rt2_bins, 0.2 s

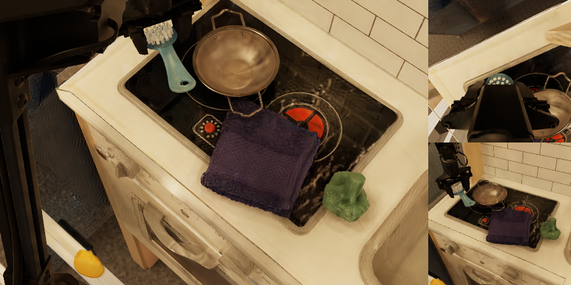R 303 171 49, 1 0 -100, 89 -45 0, 40. Camera 16 -158 612, 35 30 -89, 65 -76 0

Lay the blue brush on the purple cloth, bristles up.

0 122 117 131 127 129 158 147
